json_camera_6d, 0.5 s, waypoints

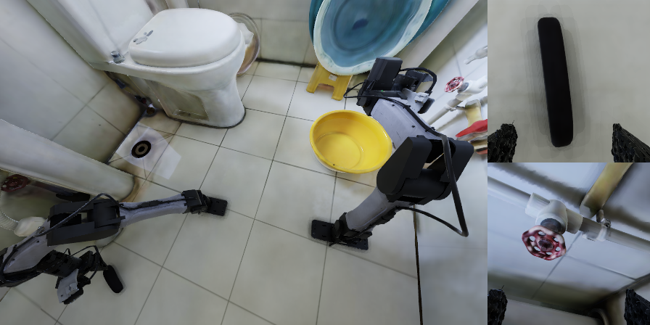R 580 -227 518, 100 -4 3, 1 76 65, 80. L -557 423 601, 29 70 65, -76 58 -28, 64. Camera 734, -10 -43 -90
{"right": {"position": [0.580, -0.227, 0.518], "rotation": [0.048, 0.650, -0.759, 0.009, 0.759, 0.651], "gripper": 0.080}, "left": {"position": [-0.557, 0.423, 0.601], "rotation": [0.575, 0.412, -0.707, -0.763, 0.580, -0.283], "gripper": 0.064}}

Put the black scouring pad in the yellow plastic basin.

{"right": {"position": [0.580, -0.227, 0.518], "rotation": [0.050, 0.650, -0.758, 0.008, 0.759, 0.651], "gripper": 0.080}, "left": {"position": [-0.538, 0.451, 0.636], "rotation": [0.564, 0.398, -0.724, -0.734, 0.643, -0.219], "gripper": 0.065}}
